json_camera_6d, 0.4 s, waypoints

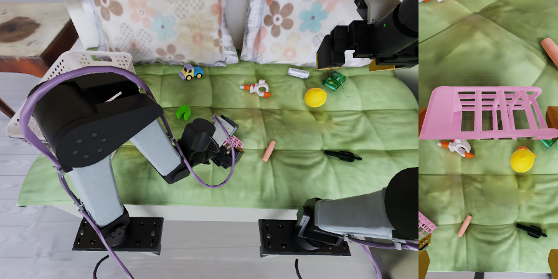R 284 -153 413, 1 12 99, 100 2 -1, 93. L 58 4 646, 63 -24 74, 69 61 -40, 89. Camera 570, 0 -55 -83
{"right": {"position": [0.284, -0.153, 0.413], "rotation": [0.020, -0.993, 0.116, 1.000, 0.018, -0.012], "gripper": 0.093}, "left": {"position": [0.058, 0.004, 0.646], "rotation": [0.356, -0.759, -0.545, 0.689, 0.607, -0.395], "gripper": 0.089}}

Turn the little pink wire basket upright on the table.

{"right": {"position": [0.284, -0.153, 0.413], "rotation": [0.020, -0.993, 0.116, 1.000, 0.019, -0.011], "gripper": 0.093}, "left": {"position": [0.041, 0.006, 0.635], "rotation": [0.443, -0.823, -0.356, 0.759, 0.555, -0.339], "gripper": 0.048}}
